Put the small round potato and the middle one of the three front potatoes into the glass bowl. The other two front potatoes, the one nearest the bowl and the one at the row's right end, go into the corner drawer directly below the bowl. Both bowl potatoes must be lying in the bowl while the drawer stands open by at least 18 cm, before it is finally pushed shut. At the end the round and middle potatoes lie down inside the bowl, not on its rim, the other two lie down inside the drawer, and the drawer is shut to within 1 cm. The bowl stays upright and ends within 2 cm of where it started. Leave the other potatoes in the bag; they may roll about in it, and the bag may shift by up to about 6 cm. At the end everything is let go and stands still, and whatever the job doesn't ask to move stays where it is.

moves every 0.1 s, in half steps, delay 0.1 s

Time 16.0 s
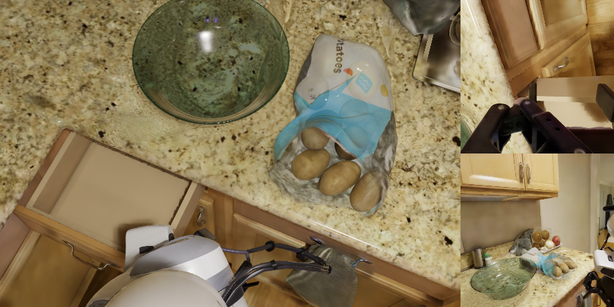C567 R484747303525587543444550434067e482597224

R638412587509470458500
R640408592510468456500
R641418599510466454500
R644428602509464451500
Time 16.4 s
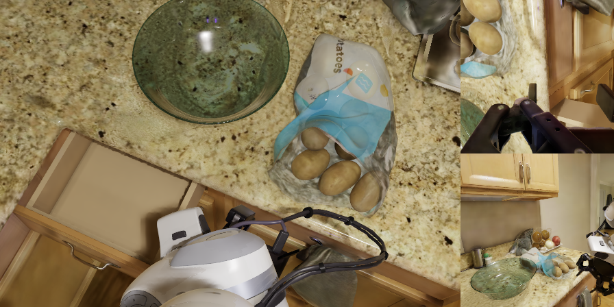C567 R503738310535580549462560429068e483596218

R627450597504466453500
R608472590496470456500
R587498583485472456500
R578514578475474453500
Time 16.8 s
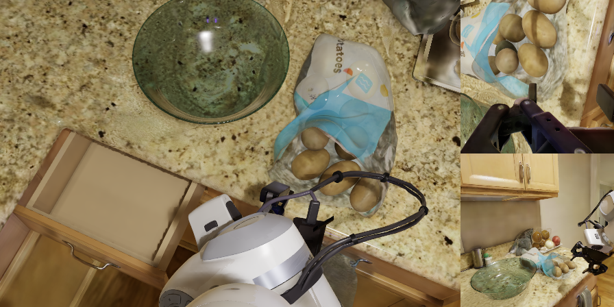C567 R519731318542571557485567427068e485596219

R573528576471474453500
R571534575469476453500
R567542573469476453500
R565546574467478452500
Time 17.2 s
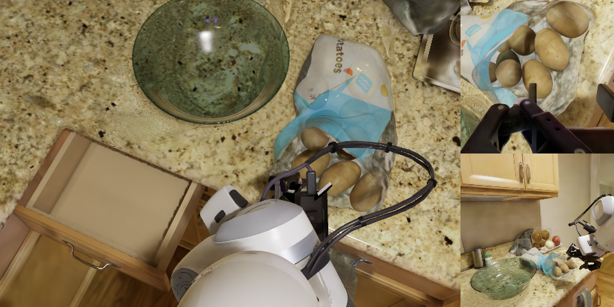C567 R528733323550567554509559420068e487598227

R561550573468480454500
R559552572467480456500
R544540562478486468500
R530526554483492479500
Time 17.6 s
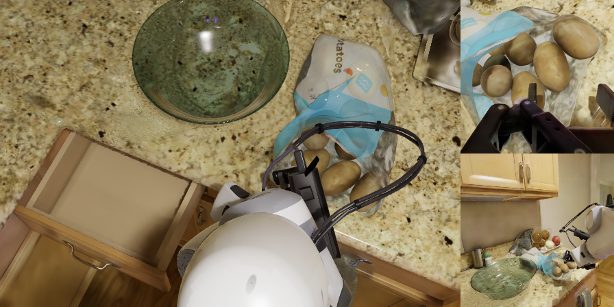C567 R535740327558563551527544414068e490600238

R518514546491496487500
R514502542494496489500
R513496539496498489500
R513496539496498489500
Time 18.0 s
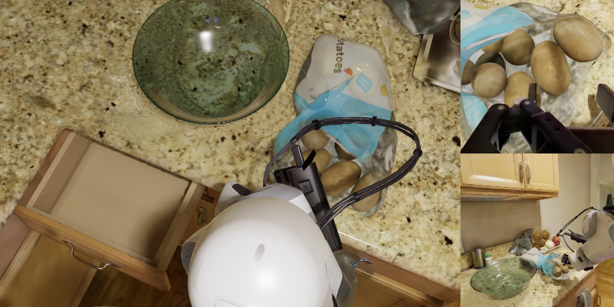C567 R537742329559563550530540413068e492602243

R510500536495498491500
R506506525496496494500
R503508512
R504506502
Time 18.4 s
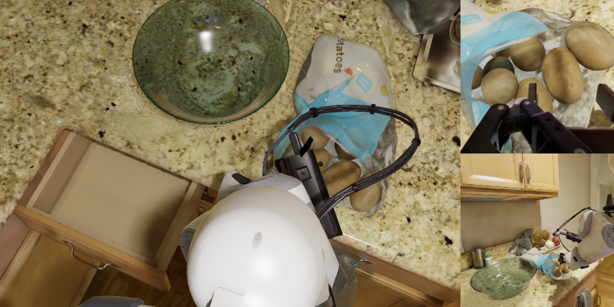C567 R538742334561561550533538413068e492603245

hold
R502494496
R502492496
R502492496
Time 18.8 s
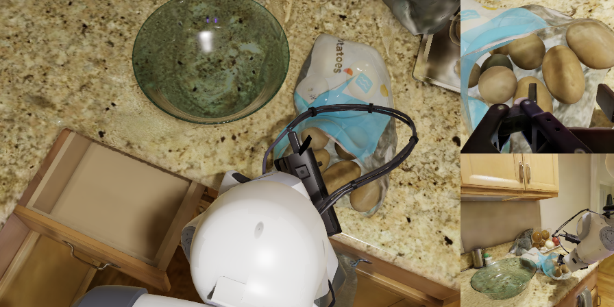C567 R538743334561562549533537413068e492604247

R502492496
R499492497
R499492497
R496492498
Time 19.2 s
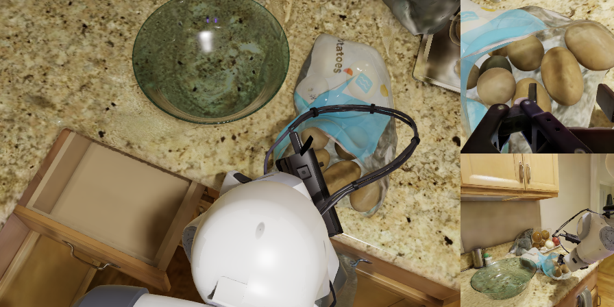C567 R539743334561562549533537413068e492604246

R496492498
R496494498
R497494496
R498498495
R499500493
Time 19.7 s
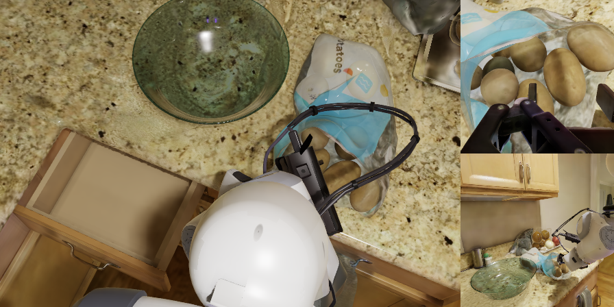C567 R538742334561561550533537413068e492604246

R499502493
R498502495
hold
hold
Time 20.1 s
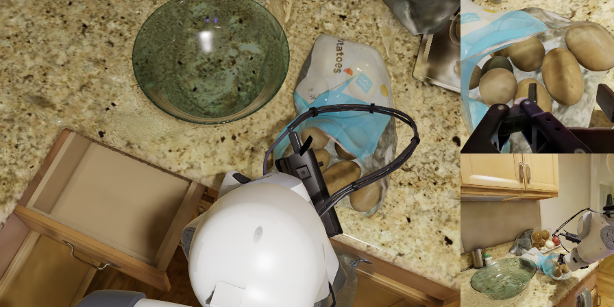C567 R538742334561561550533537413068e492603246

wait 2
R515506511500502500500
R527514522
R537524528
R542534537
R539546540
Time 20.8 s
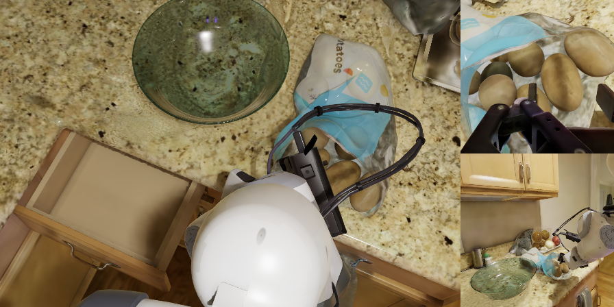C567 R541741334562561549533537413068e492604246

R537554539
R527550532
R519544526
R512536521
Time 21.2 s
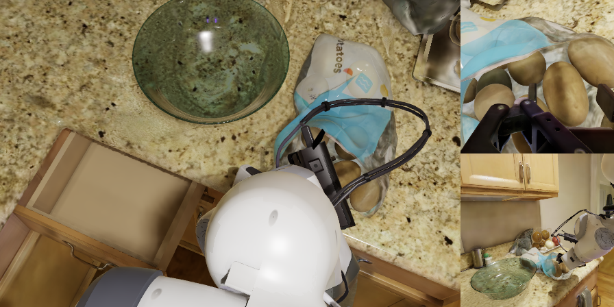C567 R544744337563560549533536413068e494606250

R509530518
R509526518
R510526516
R508526515
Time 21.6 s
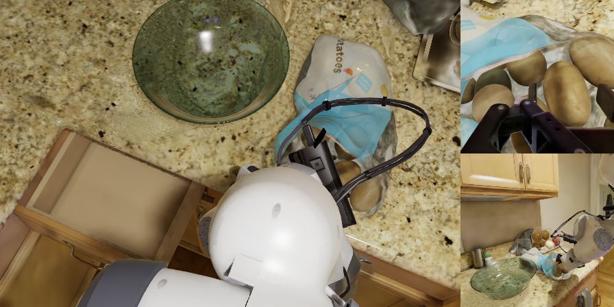C567 R545745338563561549533536413068e495607251

R506522511
R500514509
R496506505
R496498500
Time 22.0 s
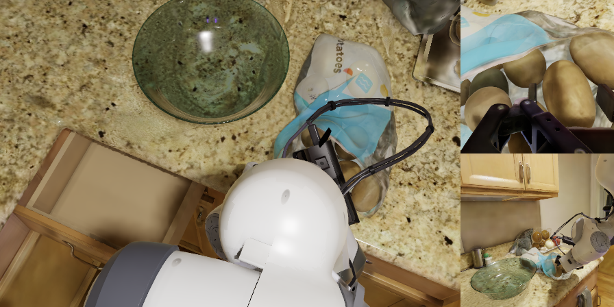C567 R546749339562562549532537413068e496609254

R496492498
R499490497
R500490496
R500490496
R500490496
R499490497
R499490497
R499492497
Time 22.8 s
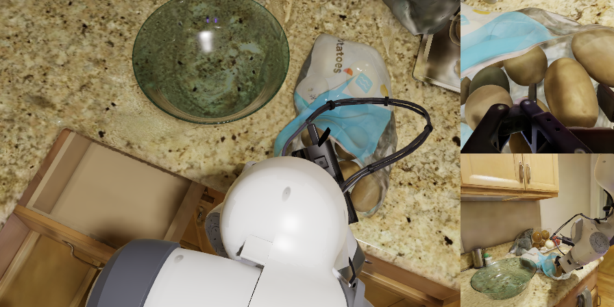C567 R546749340562562549532537413068e496609255

R498494495
R499498493
R499500493
R498500495
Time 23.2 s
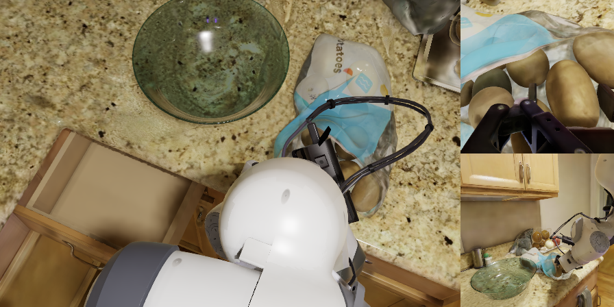C567 R546748340562562549532537413068e496609254

hold
hold
hold
hold
